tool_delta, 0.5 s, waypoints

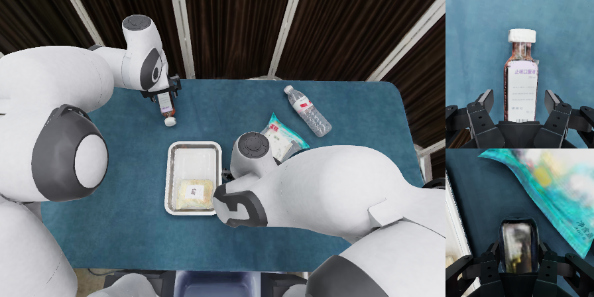R 71 842 207, -1 100 0, 99 0 -15, 45. L -204 798 510, 0 100 -1, -96 0 -28, 68. Camera 868, 1 93 36, 100 -1 0

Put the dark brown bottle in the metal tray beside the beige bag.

R501499471500500500517 L498502544500500501496
